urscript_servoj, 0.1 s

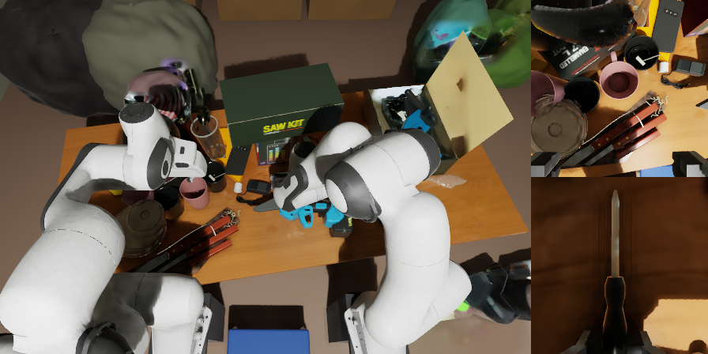R joints 32 30 -3 -138 8 167 67, 425 -78 20, 0 0 -100, 0 -100 0, 14. L joints -1 -39 -1 -160 -1 120 44, 322 293 315, -2 0 -100, 0 -100 0, 78. Camera -97 20 1119, 47 2 -88, 1 -100 -2
servoj([0.5510, 0.5203, -0.0534, -2.4047, 0.1392, 2.9204, 1.1613]) # right
rq_move(208) # right
servoj([-0.0132, -0.6850, -0.0125, -2.7858, -0.0092, 2.0873, 0.7748]) # left
rq_move(0) # left

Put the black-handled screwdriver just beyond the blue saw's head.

servoj([0.5511, 0.5251, -0.0552, -2.4001, 0.1410, 2.9243, 1.1579]) # right
rq_move(224) # right
